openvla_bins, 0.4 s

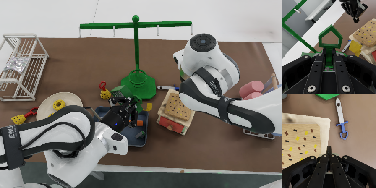R 197 -23 823, 8 34 94, 34 -89 30, 0. L -25 22 679, 50 -55 67, 60 77 19, 13. Camera 856, 0 -52 -85

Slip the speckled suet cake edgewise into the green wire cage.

128 128 128 128 128 128 0 112 102 117 100 151 113 1
